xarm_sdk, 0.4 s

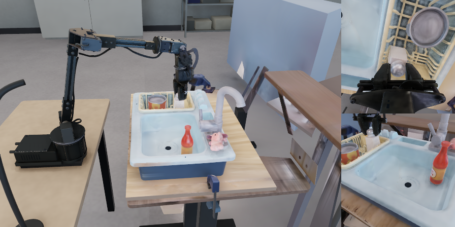R 346 110 127, 2 1 -100, -27 96 1, 24. Camera 256 -690 530, 6 86 -51, 100 -7 0
arm.set_servo_cartesian([345.9, 109.8, 126.7, 179.7, 1.5, -164.2])
arm.set_gripper_position(400)

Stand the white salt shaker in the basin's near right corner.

arm.set_servo_cartesian([345.0, 109.4, 161.9, 179.7, 1.4, -163.9])
arm.set_gripper_position(0)
